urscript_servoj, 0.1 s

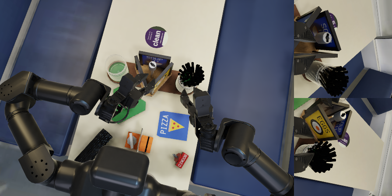R joints -90 -87 67 -146 -140 41 -53, 392 -186 285, 64 28 -71, 40 -92 1, 33. L joints -80 49 -77 -140 123 22 73, 417 -14 247, 69 -36 -63, -44 -90 4, 29. Camera 166 -68 1259, 17 4 -98, 22 -98 -1
servoj([-1.5677, -1.5244, 1.1767, -2.5445, -2.4421, 0.7225, -0.9170]) # right
rq_move(177) # right
servoj([-1.4017, 0.8577, -1.3418, -2.4455, 2.1480, 0.3773, 1.2823]) # left
rq_move(186) # left

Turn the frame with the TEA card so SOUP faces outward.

rq_move(175) # right
servoj([-1.4314, 0.7837, -1.3592, -2.3659, 2.1918, 0.4099, 1.2896]) # left
rq_move(183) # left
